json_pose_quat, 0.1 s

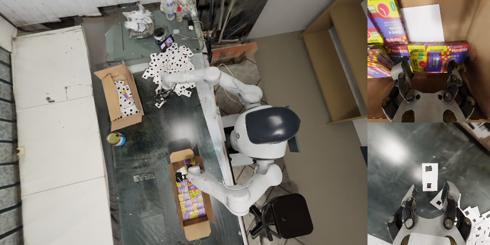R 612 -397 50, 39 32 -87, 69 -72 5, 66. L 443 211 55, 10 1 -99, 9 -100 0, 89. Camera 475 48 1388, -2 -17 -99, -99 12 0
{"right": {"position": [0.612, -0.397, 0.050], "rotation": [0.076, -0.893, -0.368, -0.247], "gripper": 0.066}, "left": {"position": [0.443, 0.211, 0.055], "rotation": [0.003, -0.998, -0.044, -0.052], "gripper": 0.089}}

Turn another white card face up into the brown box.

{"right": {"position": [0.611, -0.398, 0.043], "rotation": [0.075, -0.893, -0.369, -0.246]}, "left": {"position": [0.444, 0.211, 0.055], "rotation": [0.002, -0.998, -0.043, -0.055], "gripper": 0.070}}
